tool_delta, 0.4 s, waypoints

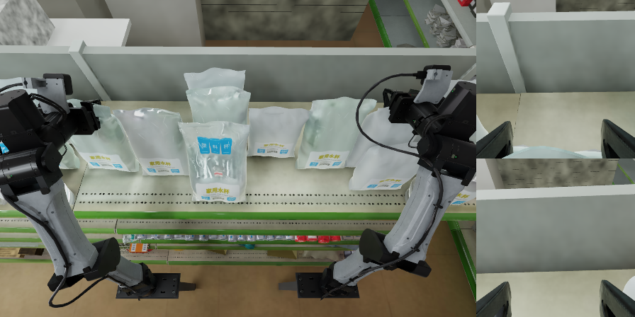R 410 490 437, 0 36 93, 100 1 -1, 62. L -371 487 396, 0 41 91, 100 0 0, 62. Camera 988, 1 89 45, 100 -1 0

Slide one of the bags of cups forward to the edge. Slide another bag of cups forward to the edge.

R491500502500496500499 L492500501500496500499
